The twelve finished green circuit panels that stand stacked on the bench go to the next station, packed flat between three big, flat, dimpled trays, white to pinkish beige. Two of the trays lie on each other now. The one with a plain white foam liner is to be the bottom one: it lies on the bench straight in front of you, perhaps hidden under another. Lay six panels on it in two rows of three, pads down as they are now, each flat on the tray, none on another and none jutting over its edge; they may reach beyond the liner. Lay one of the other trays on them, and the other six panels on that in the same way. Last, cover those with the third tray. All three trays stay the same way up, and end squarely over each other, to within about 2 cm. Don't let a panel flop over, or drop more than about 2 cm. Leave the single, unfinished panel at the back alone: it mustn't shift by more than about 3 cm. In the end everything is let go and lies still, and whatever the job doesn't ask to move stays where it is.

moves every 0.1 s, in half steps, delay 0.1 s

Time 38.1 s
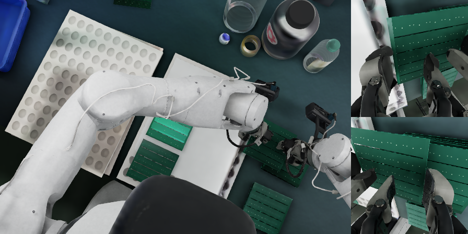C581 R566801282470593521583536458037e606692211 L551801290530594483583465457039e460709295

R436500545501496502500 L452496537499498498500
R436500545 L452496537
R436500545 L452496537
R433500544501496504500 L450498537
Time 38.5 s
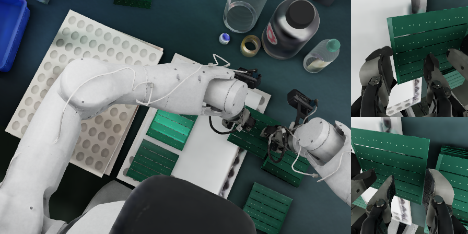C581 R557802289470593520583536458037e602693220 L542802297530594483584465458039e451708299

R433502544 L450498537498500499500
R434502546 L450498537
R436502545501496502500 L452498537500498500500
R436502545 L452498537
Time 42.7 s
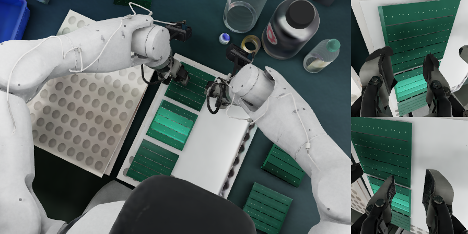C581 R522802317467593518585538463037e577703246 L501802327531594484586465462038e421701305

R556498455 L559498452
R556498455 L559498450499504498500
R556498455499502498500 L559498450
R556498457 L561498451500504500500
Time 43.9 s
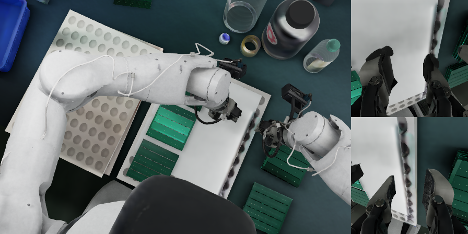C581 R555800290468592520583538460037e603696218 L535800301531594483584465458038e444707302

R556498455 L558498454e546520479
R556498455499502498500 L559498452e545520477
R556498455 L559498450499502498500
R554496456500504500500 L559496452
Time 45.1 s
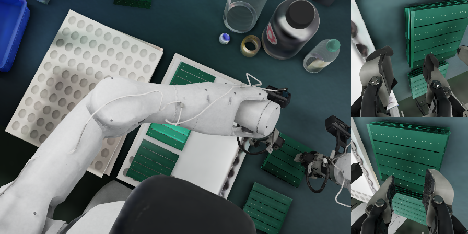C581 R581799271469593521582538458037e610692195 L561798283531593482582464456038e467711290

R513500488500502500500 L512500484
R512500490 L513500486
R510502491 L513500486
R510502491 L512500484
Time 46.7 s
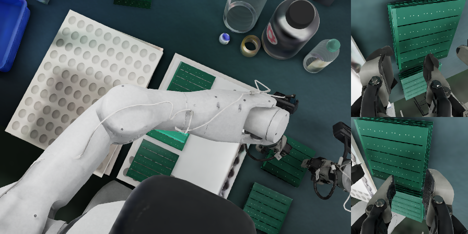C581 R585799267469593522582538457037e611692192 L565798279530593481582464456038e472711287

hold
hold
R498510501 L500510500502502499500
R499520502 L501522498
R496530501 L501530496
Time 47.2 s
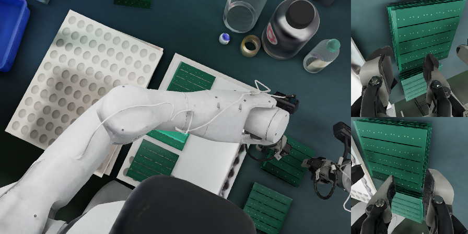C581 R585800268469592522582538457037e611693192 L565800279531593482582464455038e472711286

R496532499 L502534493
R496522499 L501524496
R496514499 L498516494
R491506505 L503508495
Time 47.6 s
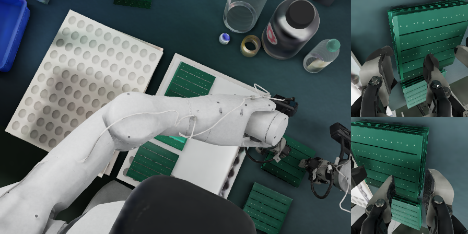C581 R585804268469593522582538457037e610694195 L566804278531593482582464455038e474713283

R487502506 L508504491
R486500508 L510502491
R483500507 L508502491
R485498504 L505500495
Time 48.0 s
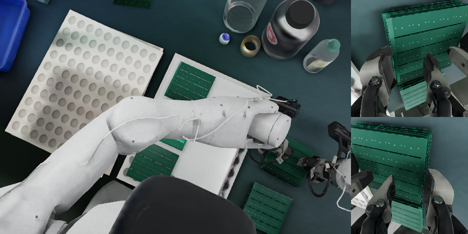C581 R583805269470593522582537456037e610694196 L568805277531593482582465455038e476713282

R488494501 L503498495
R487484504 L502488493
R487474504 L504476493
R487480506 L507480494
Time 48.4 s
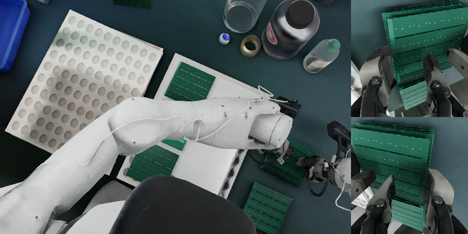C581 R583804269470593521582537456037e610694196 L568804277530594483582466455038e476713281

R489490505 L507490494
R487496504 L504496493
R487496504 L504496493
R487496504 L504494493
R487496504 L504494493
R487496504 L504496493
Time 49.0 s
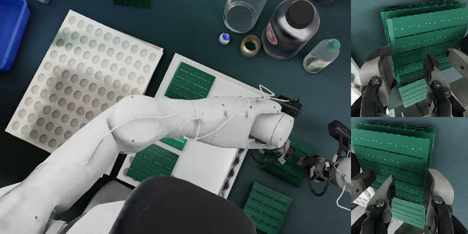C581 R583802269470593521582536456037e610693195 L568802277530594483582466455039e476712282

R487496504 L504496493
R480496502 L497496490
R472496498 L488496489
R459496493501496504500 L474496482
R448496492 L465494479
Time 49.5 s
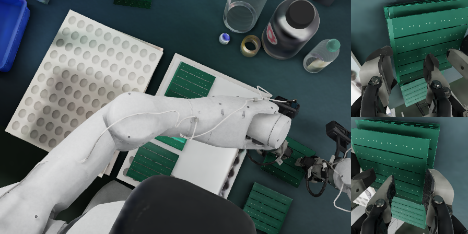C581 R581802268470593521582537456037e610693195 L566803277530594483582466455039e473712285

R436496487 L451494474
R426498482501496502500 L444496470496500499500
R422498481501494502500 L439498468
R423498478499494504500 L439496468496498499500
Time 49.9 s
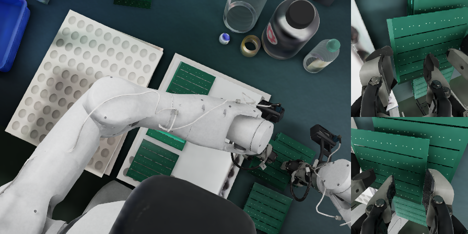C581 R570802265470593521583536457037e610694194 L555802274530594483583466456039e463714292

R421498479499496504500 L439496468
R422498481 L439496469e447494526
R422496481501494502500 L437496470498500499500e451488524
R422494481501494504500 L438496472
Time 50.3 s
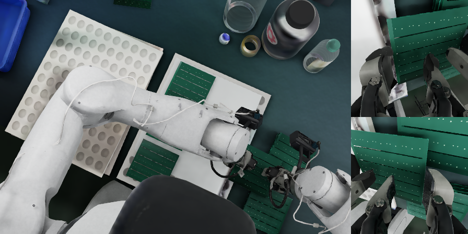C581 R556803261470593520583536458037e610695196 L540803269530594483584466458039e449715297

R420496481501494504500 L438498472498500499500
R422498481501494504500 L437498470
R419498479501494504500 L437500468498498499500e454488515
R421500479499494502500 L437502468e460480513
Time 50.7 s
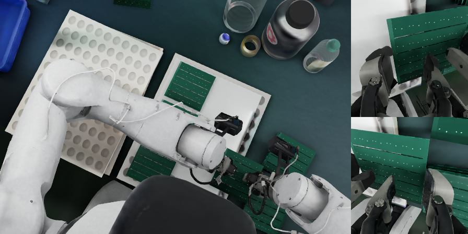C581 R543803257470593520584536460037e609697199 L527803264530594484585466459039e439714300

R421500479499494504500 L438502472
R422502481501496504500e491530526 L438502474498498499500
R424504480 L440504471
R423506478501494504500 L439508469e467484507
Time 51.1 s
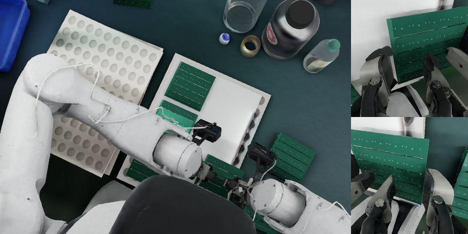C581 R530805253469593519585536461037e608702204 L514804261531594484585466460039e431712302

R451502487501494504500 L467504478e492476509
R462504492 L480504487
R465510495 L483510490
R471512494 L488510489
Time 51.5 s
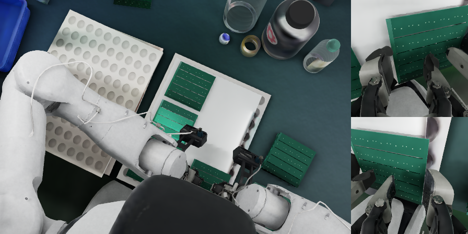C581 R523807251469593519585536462037e606706208 L507807258530594484585466460039e428710303

R482508497e493500519 L500508492e511492503
R494502500e498492513 L501502498e512484505
R501498498 L496500501
R505498496 L490498503
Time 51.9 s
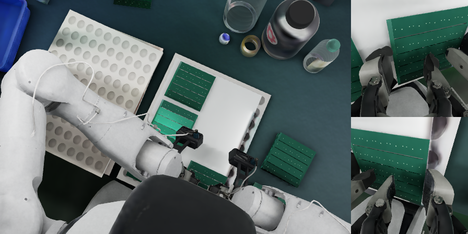C581 R522808250468593519585537463037e605706210 L506808258531594483585465460039e428709303

R511498495 L487498506
R509490493 L489490505
R505482495 L492484502
R501474498 L492474502e498472507
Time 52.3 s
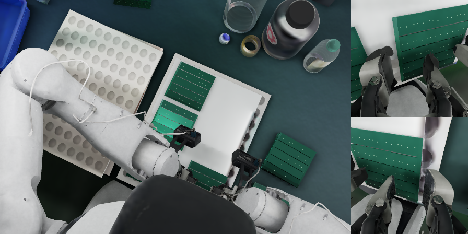C581 R523807249467593519585538463037e606705208 L504807258531594483585465460038e426707304

R503468497 L495468504e498466509
R500478500 L497480505
R498492501 L497494503
L496500501
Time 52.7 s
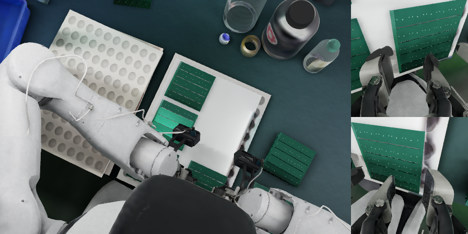C581 R524803249467593519585538463037e607702206 L504803258531593483584464460038e426703305

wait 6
R514498504 L514500504
R525498507 L527498509
R549498517 L550496515
R564498521499504498500 L564496519
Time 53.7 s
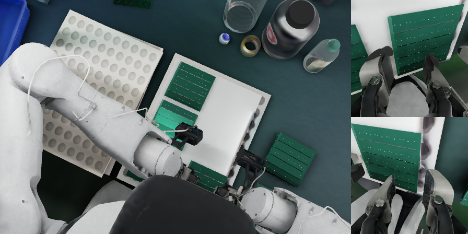C581 R528802250466592518585538464037e608700203 L508803260531594483585465460038e430703305

R574500525501506498500 L571496523
R571498523 L571496523502502499500e562486497
R571498521 L571496521e563482495
R571498523499504498500 L569494524501504498500
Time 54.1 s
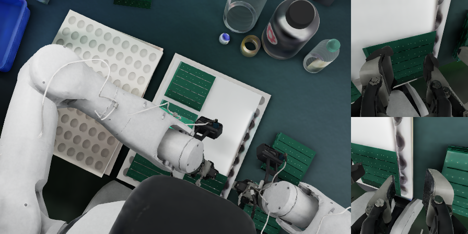C581 R540802253467592519584538462037e610696198 L520802264530594483585465460038e439702304

R571498523 L569496522
R571498523502506499500 L572494525
R571498523 L573494521502502499500
R572498519 L573494523
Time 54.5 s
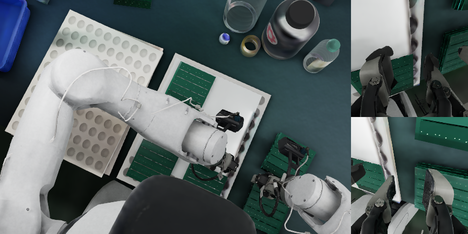C581 R555801258467592520583539460037e610694193 L535802269530594482584465458038e451701301

R571498521499504498500 L571496521501504498500
R571498521 L571496523
R571498521 L569496524
R568498520501504498500 L566496521
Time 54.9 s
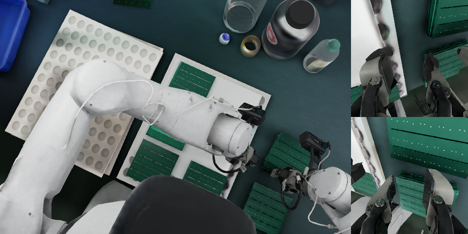C581 R568801262467592520583538459037e611692192 L548801273530594482583465457038e461701297

R546500514 L543496513
R536500510 L536498509500502500500
R536498510 L536500509
R539498512499502498500 L538500508
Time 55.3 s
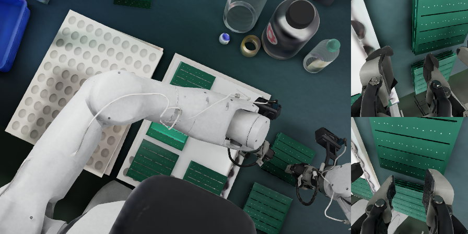C581 R576800264468592521582538458037e611692191 L557800276530594482583465456038e468701292

R530498510 L529502506
R524498510 L524500506
R519498509 L520500503
R517498508 L515502502500502500500
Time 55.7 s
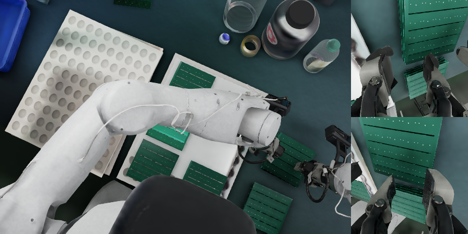C581 R581800266469593521582537457037e611692192 L562800278530594482583465457038e473702289

R514498506 L513502501
R514498506500502500500 L513502501e506516490
R514498506 L515502500e506518490
R512500507 L515500494
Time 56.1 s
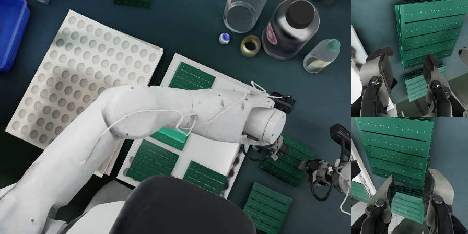C581 R584800266469593521582538456037e611692192 L564800279530594482583465456038e474704287

R507500504 L509498495
L505500495
L503500495
L503500495
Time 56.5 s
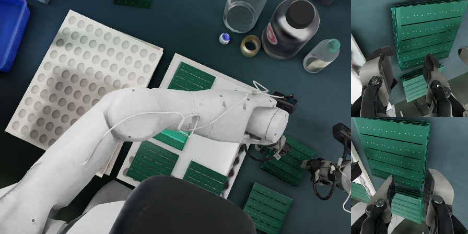C581 R585800267469593521582538456037e611692193 L565800279530594482583465456038e475704286

L503500495
L503500495
L503500495
hold
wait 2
